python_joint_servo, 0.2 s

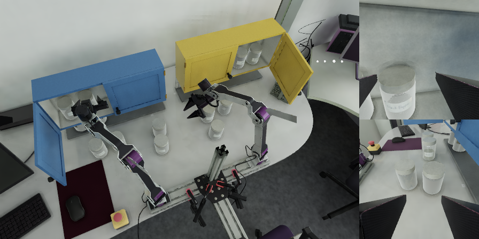R joints 22 108 82 -35 -47 -51, 356 -11 183, 3 79 -61, 100 -5 -1, 55. L joints 25 113 90 10 30 7, 565 462 293, 97 -10 -20, -11 -99 1, 87. Camera -294 315 1273, 49 -21 -85, -38 -92 1
right.servo_j([0.382, 1.878, 1.432, -0.604, -0.814, -0.894])
right.gripper.move(0.055)
left.servo_j([0.435, 1.974, 1.568, 0.168, 0.528, 0.131])
left.gripper.move(0.087)

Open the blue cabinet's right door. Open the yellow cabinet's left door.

right.servo_j([0.178, 1.773, 1.331, -0.553, -0.924, -0.882])
right.gripper.move(0.013)
left.servo_j([0.461, 2.015, 1.615, 0.176, 0.641, 0.147])
left.gripper.move(0.047)
